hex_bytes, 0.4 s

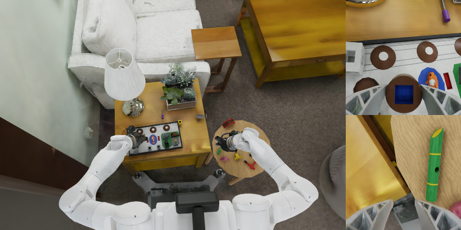R 263 1352 381, -32 93 15, 81 36 -46, 33. L -205 1342 442, 21 87 45, 97 -22 -3, 37. Camera 1433, -1 92 40, 100 1 0

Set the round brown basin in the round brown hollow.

8379A88993B8843833B377735BB8C6B2C59F6EBC03
